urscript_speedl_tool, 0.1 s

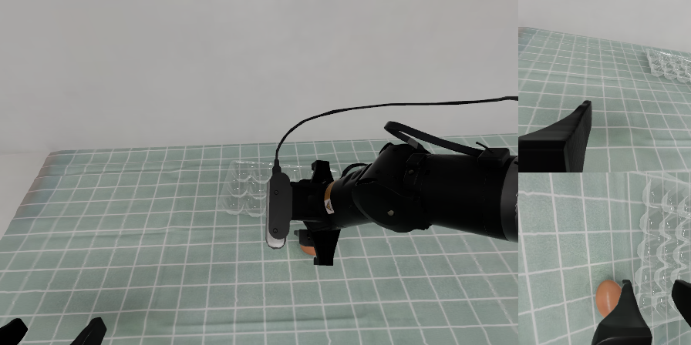R 56 392 258, -27 87 42, 5 -42 90, 44. L -240 341 81, 12 39 91, 98 -18 -5, 100. Camera 489, -2 74 68, 100 3 0

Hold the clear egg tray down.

speedl(in_tool([-0.027, -0.018, 0.010, 0.31, -0.46, -0.17]), a=5) # right
rq_move(107) # right
speedl(in_tool([0.000, 0.000, 0.000, 0.00, 0.00, 0.00]), a=5) # left
rq_move(0) # left
